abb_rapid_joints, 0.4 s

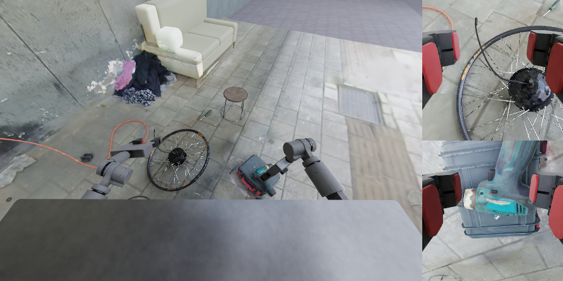R joints 121 -93 75 60 4 -84 -20, 527 -409 214, 12 2 -99, -54 84 -5, 106. L joints -82 -91 106 -97 21 43 -27, 714 420 345, 76 1 -65, 2 -100 1, 106. Torso joints 237. Base. Camera 135 -2 1160, 58 0 -81, 0 -100 1
T_ROB_R: MoveAbsJ [121.5,-92.8,75.3,59.6,4.3,-83.7,-19.5], vmax, fine, tool0;
T_ROB_R: g_MoveTo 106.0;
T_ROB_L: MoveAbsJ [-82.0,-91.2,105.6,-97.4,21.3,43.1,-27.4], vmax, fine, tool0;
T_ROB_L: g_MoveTo 106.0;
Set_torso [237.0];
Set_base [0.0,0.0,0.0];

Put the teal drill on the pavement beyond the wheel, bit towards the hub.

T_ROB_R: MoveAbsJ [122.8,-93.1,75.6,57.2,5.3,-85.4,-10.8], vmax, fine, tool0;
Set_base [-0.1,0.0,0.0];
